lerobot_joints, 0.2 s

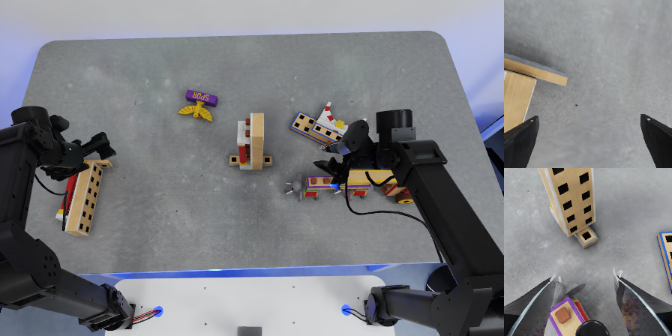R joints 5 82 65 -42 -39 -40, 333 -175 171, 34 66 -67, 83 -54 -11, 46. L joints 22 96 77 -55 20 -2, 359 376 118, 33 -22 -92, 28 -90 32, 82. Camera 5 -8 847, 41 0 -91, -1 -100 0
{"right_j1.pos": 4.7, "right_j2.pos": 81.6, "right_j3.pos": 64.8, "right_j4.pos": -42.0, "right_j5.pos": -38.9, "right_j6.pos": -40.0, "right_grip.pos": 52, "left_j1.pos": 22.4, "left_j2.pos": 96.3, "left_j3.pos": 77.0, "left_j4.pos": -55.1, "left_j5.pos": 19.6, "left_j6.pos": -2.0, "left_grip.pos": 93}

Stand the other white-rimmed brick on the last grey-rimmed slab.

{"right_j1.pos": 4.7, "right_j2.pos": 81.6, "right_j3.pos": 64.8, "right_j4.pos": -42.0, "right_j5.pos": -38.9, "right_j6.pos": -40.0, "right_grip.pos": 51, "left_j1.pos": 25.0, "left_j2.pos": 94.5, "left_j3.pos": 75.6, "left_j4.pos": -55.4, "left_j5.pos": 16.3, "left_j6.pos": 7.5, "left_grip.pos": 93}
